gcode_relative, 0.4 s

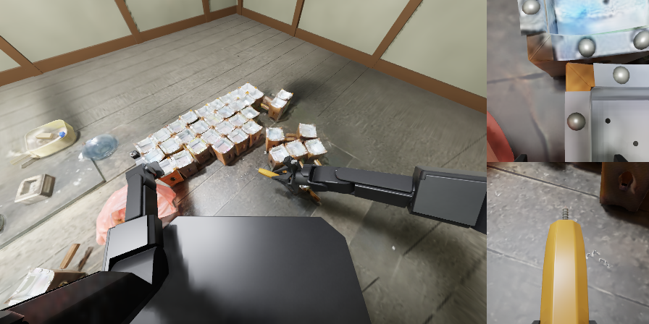R 460 -106 242, 32 74 -58, 91 -40 -1, 22. L 511 433 148, 43 25 -87, 59 -81 6, 40. Base. Camera 216 25 769, 50 -1 -87, 0 -100 1

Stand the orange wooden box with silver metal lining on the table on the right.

T1 G91 G1 X0.0 Y0.0 Z0.0 A0.0 B0.0 C0.0 S0.0
T2 G91 G1 X4.9 Y4.1 Z-16.5 A-0.2 B0.5 C0.1 S40.5
